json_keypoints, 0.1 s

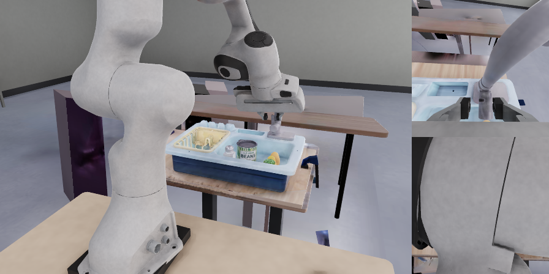R 473 -177 159, 50 -8 -86, 0 -100 9, 31. Camera -474 -352 467, 85 36 -37, 39 -92 -1
{"arm": {"points": [413.3, -166.9, 262.4, 472.9, -151.3, 156.3, 472.7, -201.9, 160.9]}}

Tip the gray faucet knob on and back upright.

{"arm": {"points": [417.0, -173.7, 262.3, 476.6, -157.0, 156.1, 476.5, -209.5, 160.9]}}
